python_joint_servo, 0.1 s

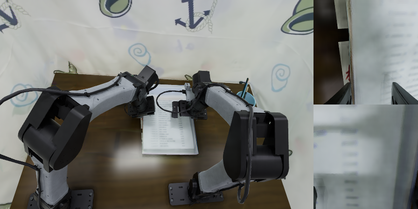R joints -3 95 55 -43 -8 -1, 300 -224 36, 13 12 -98, -2 -99 -13, 98. L joints -39 115 82 -45 13 -41, 304 -60 44, 2 -30 -96, 2 -96 30, 41. Camera -3 -5 706, 47 -14 -87, -7 -99 12
right.servo_j([-0.050, 1.660, 0.962, -0.752, -0.133, -0.013])
right.gripper.move(0.098)
left.servo_j([-0.672, 2.010, 1.427, -0.782, 0.221, -0.718])
left.gripper.move(0.041)

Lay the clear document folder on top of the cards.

right.servo_j([-0.027, 1.663, 0.942, -0.749, -0.240, -0.004])
left.servo_j([-0.672, 2.018, 1.419, -0.760, 0.269, -0.709])
left.gripper.move(0.040)
